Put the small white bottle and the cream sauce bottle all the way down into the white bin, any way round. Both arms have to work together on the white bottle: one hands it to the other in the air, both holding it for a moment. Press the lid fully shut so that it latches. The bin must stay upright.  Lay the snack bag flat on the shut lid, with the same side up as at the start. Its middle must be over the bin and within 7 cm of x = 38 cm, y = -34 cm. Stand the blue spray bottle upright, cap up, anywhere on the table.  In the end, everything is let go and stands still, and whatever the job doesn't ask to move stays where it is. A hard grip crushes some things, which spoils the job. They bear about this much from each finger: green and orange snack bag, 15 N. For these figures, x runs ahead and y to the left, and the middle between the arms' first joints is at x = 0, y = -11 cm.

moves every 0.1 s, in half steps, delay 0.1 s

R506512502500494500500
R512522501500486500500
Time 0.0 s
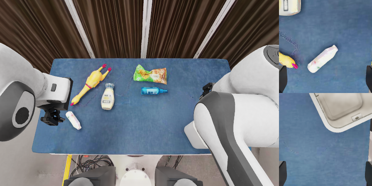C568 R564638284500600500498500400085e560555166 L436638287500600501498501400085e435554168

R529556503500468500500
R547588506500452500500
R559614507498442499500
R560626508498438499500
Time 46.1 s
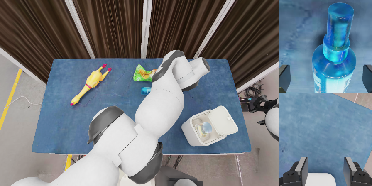C568 R628656283508600503536500407040e581553176 L528711337442581499501499400078e496608254

L479510488
L486500488
L492494490
L496492492
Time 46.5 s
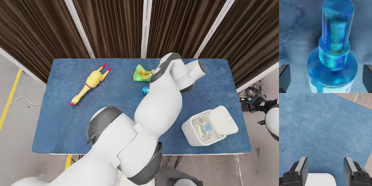C568 R628656283508600503536500407040e581553176 L526713336442581500500499400078e495606254

L495494494
L495496494
L491498492
L488500492
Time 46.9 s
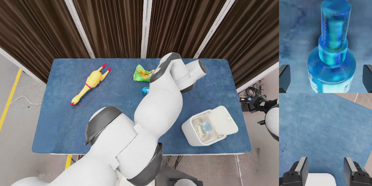C568 R628656283508600503536500407040e581553176 L527712336443582501498500400078e495604253

L487504494
L491504499
L494504501
hold
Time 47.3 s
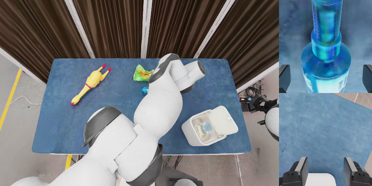C568 R628656283508600503536500407040e581553176 L525712335443582501498500400078e495602252

hold
L504500501
L504500501
R482492502498500506510 L504500501500498500460
R464484502495500514510 L503500502500498500460
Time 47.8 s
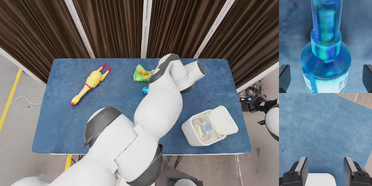C568 R628656283508600503536500407041e581553176 L525712335443582501498500400076e495602252

R421462506488500531507 L503500502500498500460
R384440510483498546500 L503500502500498500460
R391474510485496543500 L503502502498500499460
R415516507487496533500 L502502501497500501460
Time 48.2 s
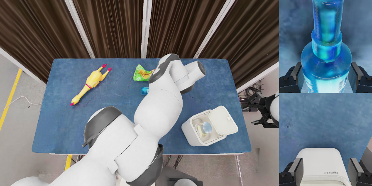C568 R616652284491600497535500406050e583553178 L525712335443582501499501400045e495602252

R430540488492496519500 L500504500497500501460
R432546472493498510500 L500504500497500501460
R415532461 L500484500498500499460
R400516458 L500464500
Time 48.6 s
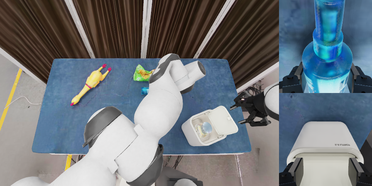C568 R604655284481598491537499407050e585553180 L525712335443582502499501400042e495602252

R393516455 L505448489488508475490
R392522452507504500500 L509432477479516454490
R402542452507504500500 L509436462472526432490
R411558456510504500500 L502444451467530421490
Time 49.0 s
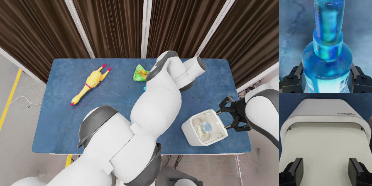C568 R590658279480597488538497408050e584555175 L529708336453588500495497400042e492597252

R430566464508504498500 L497452437466532416490
R446568470508504498500 L497460430467534414490
R466562479507504497500 L500464427468534412490
R482556487508504496500 L503466429471536415490
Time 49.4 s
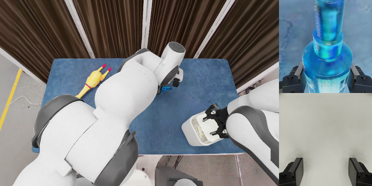C568 R579667274479597489538498407050e585556172 L531702332492599486477485404042e477581255

R496550492506504495500 L506466431473536416490
R503548495505504493500 L508466435476534415490
R506538495503502495500 L512466440476534415490
R508528496503502495500 L512466440476534415490
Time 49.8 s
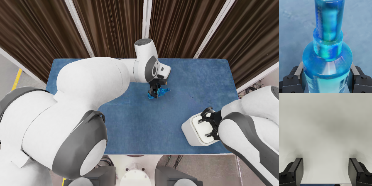C568 R577672274478597491537500407050e584555173 L533698325532589468456484411042e462576260

R508522496503500495500 L513472443477532421490
R507518497503500495500 L516482448477530424490
R507518497503500495500 L517508461484522443490
R507518497503500495500 L518528474490516462490
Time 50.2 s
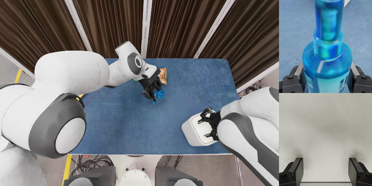C568 R577673274478597491536500407050e584555174 L533695318557567452440493420042e451579266

R507516497503500495500 L520534485494510477490
R507514497503500495500 L521530488497508486490
R507502497503500495500 L518514491500506490490
R507490497503500495500 L514508490500504493490
